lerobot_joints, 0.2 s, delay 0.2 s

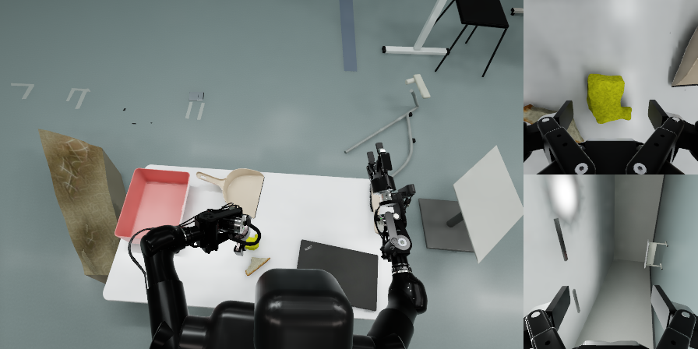R joints 43 -24 65 53 -43 7 15, 641 -315 357, 95 19 23, 24 2 -97, 87. L joints -74 21 1 -79 -29 40 43, 380 113 55, 12 -15 -98, 98 -14 15, 87. Camera -16 47 1278, 49 2 -87, 7 -100 2
{"right_j1.pos": 43.2, "right_j2.pos": -23.6, "right_j3.pos": 65.4, "right_j4.pos": 53.5, "right_j5.pos": -43.4, "right_j6.pos": 6.8, "right_j7.pos": 15.4, "right_grip.pos": 100, "left_j1.pos": -74.4, "left_j2.pos": 21.3, "left_j3.pos": 1.2, "left_j4.pos": -78.7, "left_j5.pos": -29.2, "left_j6.pos": 39.6, "left_j7.pos": 42.5, "left_grip.pos": 100}

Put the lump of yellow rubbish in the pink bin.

{"right_j1.pos": 43.2, "right_j2.pos": -23.6, "right_j3.pos": 65.4, "right_j4.pos": 53.5, "right_j5.pos": -43.4, "right_j6.pos": 6.8, "right_j7.pos": 15.4, "right_grip.pos": 100, "left_j1.pos": -77.8, "left_j2.pos": 18.5, "left_j3.pos": 7.0, "left_j4.pos": -76.4, "left_j5.pos": -35.8, "left_j6.pos": 38.5, "left_j7.pos": 40.7, "left_grip.pos": 100}
